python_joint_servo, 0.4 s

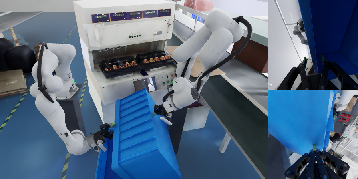R joints 45 -38 123 -150 -18 155 11, -308 -232 19, 34 57 -75, -5 81 59, 0. L joints -4 -99 -153 -80 64 89 -83, -332 36 -83, 31 -86 41, 3 -42 -91, 60. Camera -1183 -102 800, 83 1 -55, 1 -100 0
right.servo_j([0.790, -0.656, 2.141, -2.623, -0.307, 2.711, 0.201])
right.gripper.move(0.000)
left.servo_j([-0.077, -1.728, -2.672, -1.394, 1.117, 1.553, -1.446])
left.gripper.move(0.060)

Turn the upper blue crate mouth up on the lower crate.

left.servo_j([-0.066, -1.718, -2.659, -1.409, 1.128, 1.577, -1.449])
left.gripper.move(0.009)
